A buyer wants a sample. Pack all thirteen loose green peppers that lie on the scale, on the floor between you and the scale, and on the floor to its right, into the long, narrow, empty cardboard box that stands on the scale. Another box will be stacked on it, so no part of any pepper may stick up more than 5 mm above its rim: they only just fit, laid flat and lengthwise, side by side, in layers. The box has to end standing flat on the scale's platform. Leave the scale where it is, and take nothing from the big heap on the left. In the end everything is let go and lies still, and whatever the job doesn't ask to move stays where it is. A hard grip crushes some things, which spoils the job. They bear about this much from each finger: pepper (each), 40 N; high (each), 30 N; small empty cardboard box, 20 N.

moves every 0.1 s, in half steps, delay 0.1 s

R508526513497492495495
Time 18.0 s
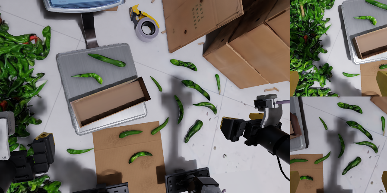C574 R602613251493589545599502512094 L459613238497588548599497511094

R514552526491484491495
R521570537488476486495
R516552527492480489500
R518552527492478489492
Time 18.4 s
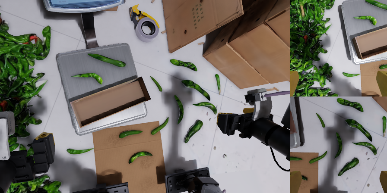C574 R604622255493591540598499518089 L459613238497588548599497511094

R522554530494474487493
R525568538490472484500
R517554525490476488500
R519552525492476489495
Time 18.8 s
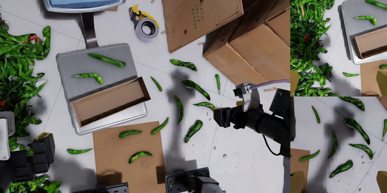C574 R606631260494594535596495529082 L459613238497588548599497511094

R522554532494474487495
R525570538490472486495
R519558523490478488500
R521556523490476488492
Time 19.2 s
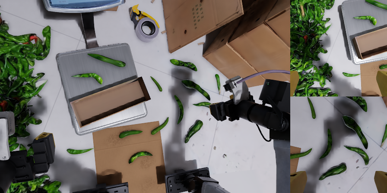C574 R609641265494595530591493541077 L459613238497588548599497511094

R524556530492474489493
R527570538490470488500
R520556525491476491500
R520552525491476491495
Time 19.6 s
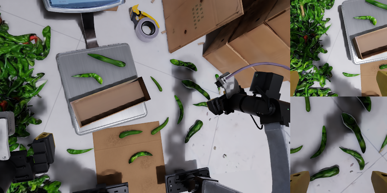C574 R612651270495597524585491552070 L459613238497588548599497511094

R522556532491474491495
R526570540489470490495
R523548534493476491500
R525538538497476491500
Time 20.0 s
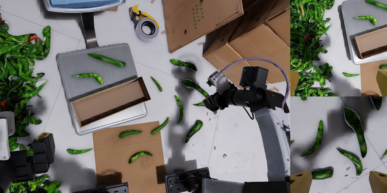C574 R614664273495599515578494563064 L459613238497588548599497511094

R527534551499472490500
R532550559498470490500
R526538544497476491500
R526536544497476493500
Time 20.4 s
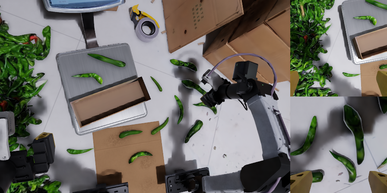C574 R617674278496600509569496572064 L459613238497588548599497511094

R529536553499472492500
R532548557497470493500
R526542542497476493500
R522534540499478494500
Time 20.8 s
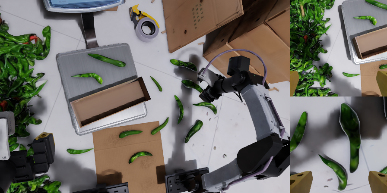C574 R620683283497600503560499580064 L459613238497588548599497511094

R522520542501480494500
R522518542503482496500
R519520533501484496500
R518518527501486496500
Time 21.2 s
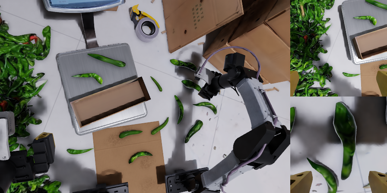C574 R622688287498600501552500585064 L459613238497588548599497511094

R516512527501490496500
R515508524500490498500
R515506524500492498500
R513508522500492498500
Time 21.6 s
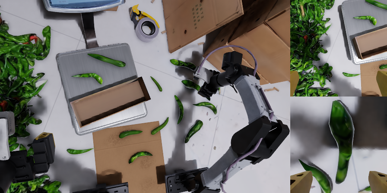C574 R623692289499600499548501588064 L459613238497588548599497511094

R513510522501492496500
R511506518500494498500
R512500516
R510496514
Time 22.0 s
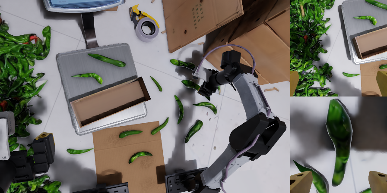C574 R623694290499600498545502589064 L459613238497588548599497511094

R510494516
R510494514
R508494513
R506496511
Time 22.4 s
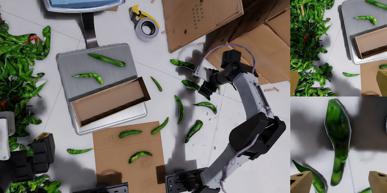C574 R624694291499600498544502590064 L459613238497588548599497511094

R503500505
R502500502
hold
hold
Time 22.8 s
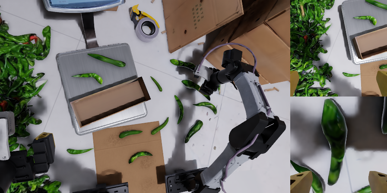C574 R624693292499600499544501590064 L459613238497588548599497511094

hold
R501528496
R503558490
R502582484
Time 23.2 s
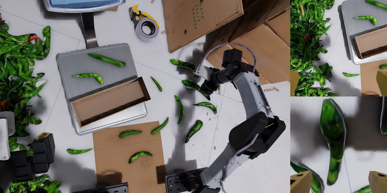C574 R625694293500600501544499590064 L459613238497588548599497511094

R497600469488500502500
R494588471488500502500
R492568474491500503500
R493544479494500501495
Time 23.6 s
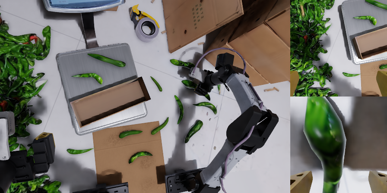C574 R626707293500600500544500590064 L459613238497588548599497511094

R493532481496500501495
R493524481496500501492
R493520479494500501492
R493518479494500501492
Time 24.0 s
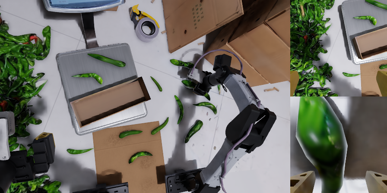C574 R626709293500600500544500590055 L459613238497588548599497511094

R493518481494500501492
R493518481494500501492
R493518481494500501492
R494514483496500501492
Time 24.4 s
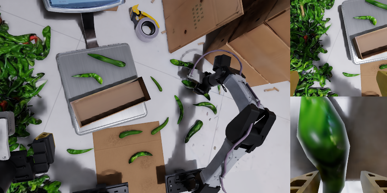C574 R626710292500600499544501590044 L459613238497588548599497511094

R496508489498500502492
R496502497500500502492
R498498502500500500492
R498498502500500500492
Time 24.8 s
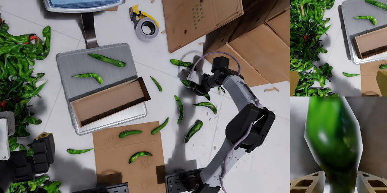C574 R625712290500600497544503590032 L459613238497588548599497511094

R498498502500500500492
R500498502500500500492
R500498502500500500492
R500498502500500500492
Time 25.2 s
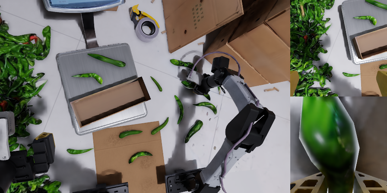C574 R625712290500600497544503590025 L459613238497588548599497511094

R500498502502500500495
R501498504502500500495
R500458502500500500506
R500418502
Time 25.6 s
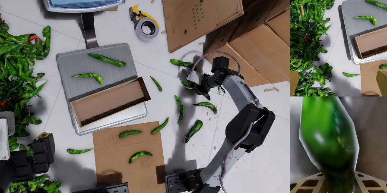C574 R625712290499600497544503590024 L459613238497588548599497511094

R471394504506486501500
R444374520516470498500
R418360520520458499500
R396370503516448500500
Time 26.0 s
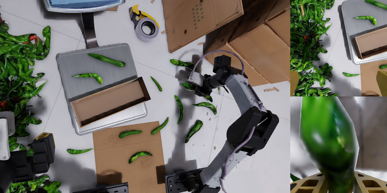C574 R621702287499600492539507592024 L459613238497588548599497511094

R395386488510448499500
R400396481508448501500
R402394481508448501500
R401392483510448501500
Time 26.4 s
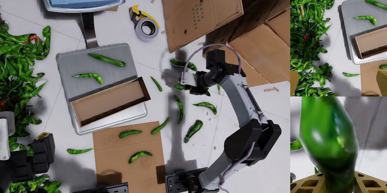C574 R604688285500600494513506599024 L459613238497588548599497511094

R401388485510448501500
R400384491514448504500
R401378499518448505500
R401374501519448507500
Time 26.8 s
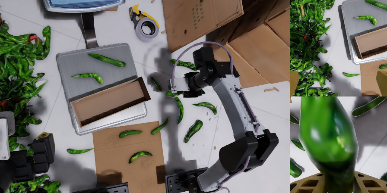C574 R588676279502599490486510598024 L459613238497588548599497511094

R430400506519464507500
R462428512517480507500
R486448510513492506500
R493456509514494504500
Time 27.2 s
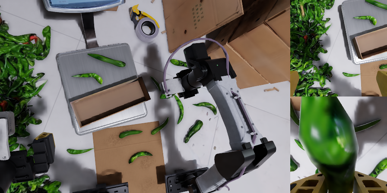C574 R578667279502600493469508595024 L459613238497588548599497511094

R493460509514496504500
R493460507512496504500
R493462507512498504500
R495470507510498503500
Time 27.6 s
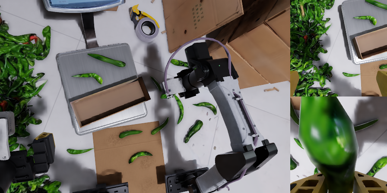C574 R578665279501600495468505595024 L459613238497588548599497511094

R495484503
R496496499
R496504499
R496504499
